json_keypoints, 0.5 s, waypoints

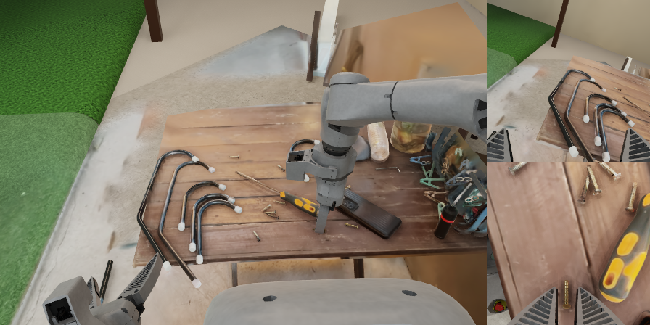R 552 -135 23, 1 3 -100, 97 -24 0, 19. L 350 264 148, 92 2 -39, 15 -94 30, 119. Camera -75 39 769, 76 0 -65, -2 -100 -3
{"right": {"points": [551.1, -139.0, 143.0, 532.8, -130.8, 23.0, 570.7, -140.1, 23.0]}, "left": {"points": [239.7, 261.3, 194.8, 360.5, 198.0, 169.2, 340.1, 329.1, 127.3]}}

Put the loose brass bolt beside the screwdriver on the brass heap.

{"right": {"points": [551.4, -136.4, 135.9, 533.5, -127.8, 16.0, 571.3, -137.2, 16.0]}, "left": {"points": [239.7, 261.3, 194.8, 360.4, 198.1, 169.1, 340.1, 329.1, 127.3]}}
